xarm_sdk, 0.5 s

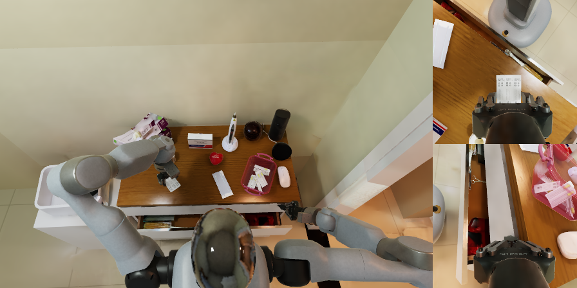R 314 -324 -55, 49 45 -74, 86 -14 49, 0. L 397 200 100, 0 0 -100, -59 81 0, 55. Camera -100 25 1240, 52 -3 -85, -5 -100 1
right.set_servo_cartesian([313.8, -324.4, -55.0, 146.8, -27.3, 97.5])
right.set_gripper_position(0)
left.set_servo_cartesian([396.8, 199.6, 99.8, 179.9, -0.1, -144.1])
left.set_gripper_position(460)

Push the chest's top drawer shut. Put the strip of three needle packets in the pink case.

right.set_servo_cartesian([264.5, -350.7, -1.7, 146.1, -27.1, 97.4])
right.set_gripper_position(341)
left.set_servo_cartesian([404.1, 116.7, 115.5, 183.7, -1.8, -148.2])
left.set_gripper_position(402)
